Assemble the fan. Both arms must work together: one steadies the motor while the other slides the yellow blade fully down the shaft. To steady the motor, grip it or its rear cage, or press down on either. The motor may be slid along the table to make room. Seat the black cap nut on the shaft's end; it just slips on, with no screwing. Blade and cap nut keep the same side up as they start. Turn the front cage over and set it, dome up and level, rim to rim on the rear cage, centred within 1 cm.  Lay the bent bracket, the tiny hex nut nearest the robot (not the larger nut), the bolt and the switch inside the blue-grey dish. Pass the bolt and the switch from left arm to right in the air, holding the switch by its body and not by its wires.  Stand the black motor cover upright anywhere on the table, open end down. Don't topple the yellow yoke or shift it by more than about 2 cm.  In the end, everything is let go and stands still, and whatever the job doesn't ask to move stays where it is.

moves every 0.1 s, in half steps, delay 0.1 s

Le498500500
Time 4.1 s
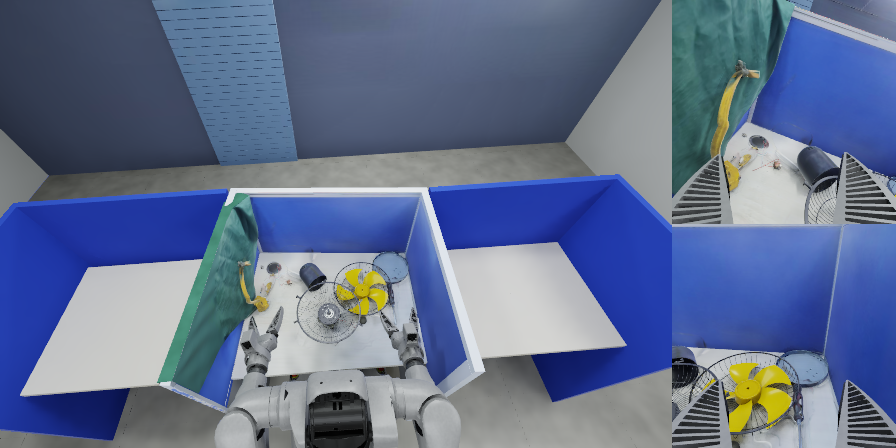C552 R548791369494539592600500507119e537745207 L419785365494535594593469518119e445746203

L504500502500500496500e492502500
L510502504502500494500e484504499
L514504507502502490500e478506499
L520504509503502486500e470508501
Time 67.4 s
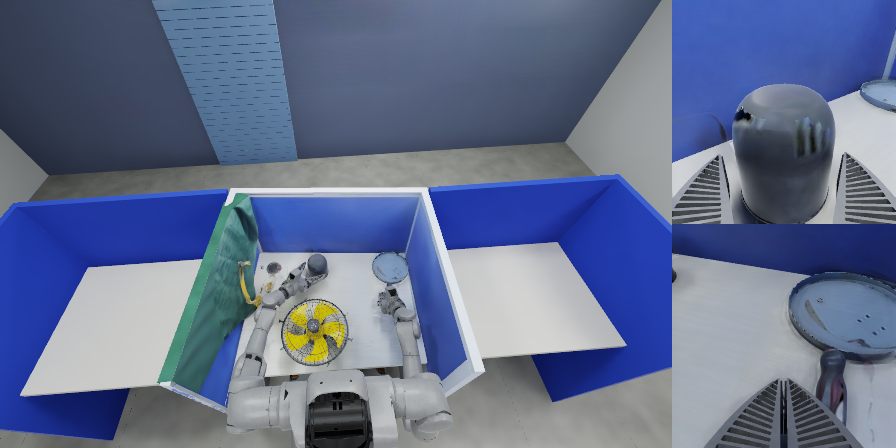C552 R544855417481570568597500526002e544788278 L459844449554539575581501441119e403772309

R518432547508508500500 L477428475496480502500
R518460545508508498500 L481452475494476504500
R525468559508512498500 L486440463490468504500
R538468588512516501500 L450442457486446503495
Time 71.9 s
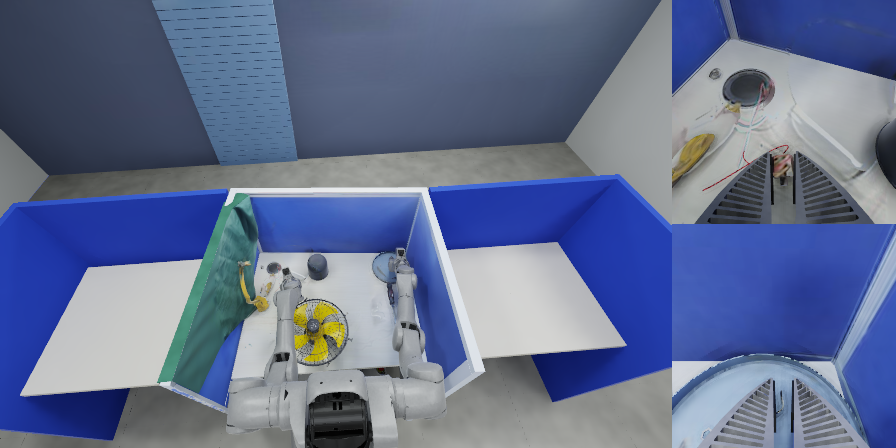C552 R567855471503569572600500497017e541767333 L423854436477578557593500537022e430781307

L500500500500500500507
hold
hold
hold
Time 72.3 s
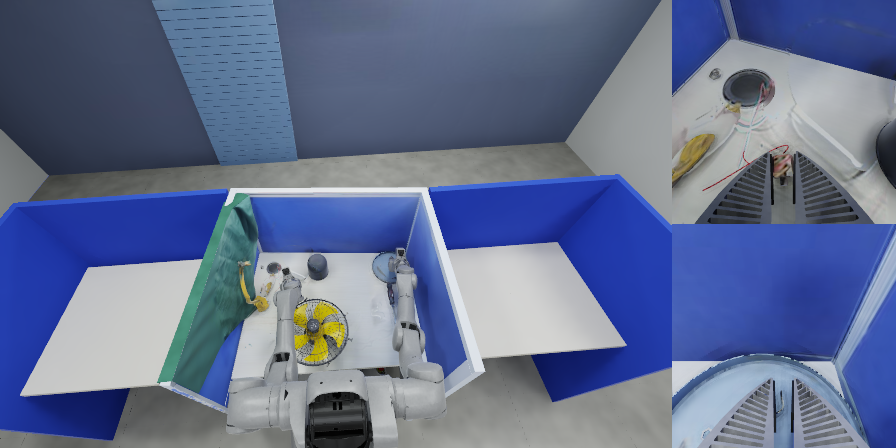C552 R567855471502569572600500497017e541767333 L423854436477578557593500537022e430781307

hold
R500478492 L502464500502502500500
R501456486 L504430498502504498500
R499452480 L528406497512524493500
R501456476 L554394499523542489500
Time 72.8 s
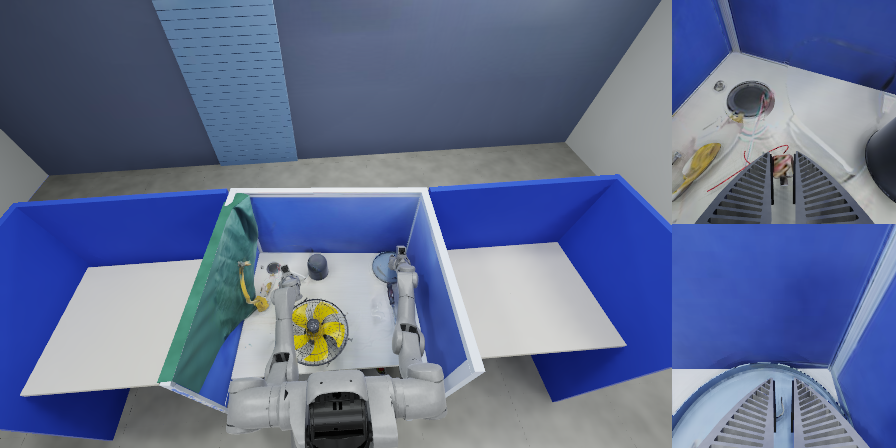C552 R567848470502569573600500497017e540770329 L425844436481577561594498533022e428781305

R462452464510482495508 L555396489527550489500
R422450452520462491508 L555400487527550489500e378490448
R411458438525456489511 L563414489527550489500e374474456
R419456440525456487508 L566424493526550491500
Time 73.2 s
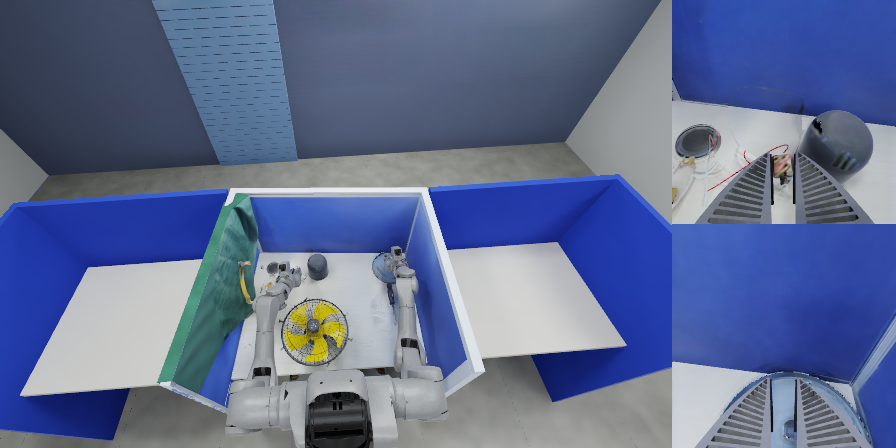C552 R554836464490561578599497514025e542778317 L439822436512564576599484497022e411781296

R415456444525454487511 L580444494526550491500
R413452446527454489508 L592458497527550489500
R408456447526456491511 L600472497527548489500
R406460449525458489508 L600476499529548489500
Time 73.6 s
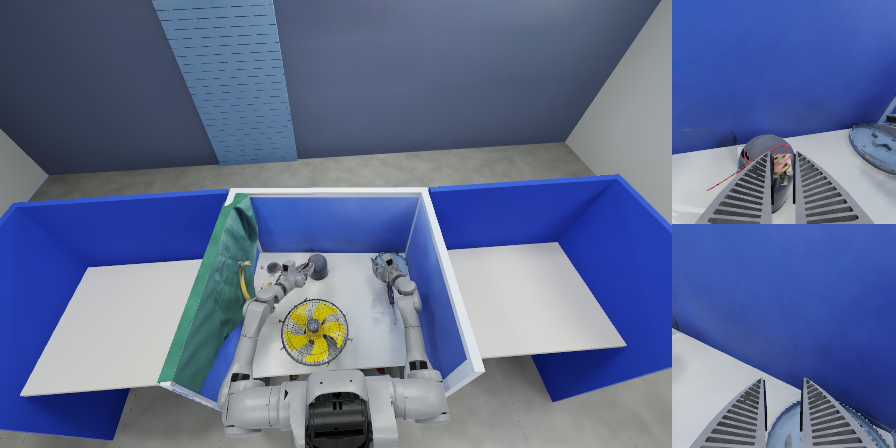C552 R535825454468548582589485544038e549785300 L459811435546547576589480459022e394774292

R406466455522462491506 L556484503516528493500
R406470459520464491500 L506492508506506498500
R404478461518468493500 L498496504
R404484465518470493500
